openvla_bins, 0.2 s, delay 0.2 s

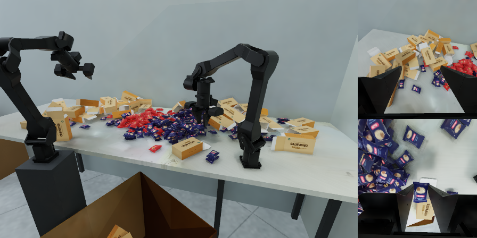R 107 21 835, 1 94 33, 67 24 -70, 27. L -511 -218 960, 4 37 93, 100 0 -5, 86. Camera 405, 0 -94 -35

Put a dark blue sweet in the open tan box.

130 147 132 128 126 128 65 128 128 128 128 128 128 255
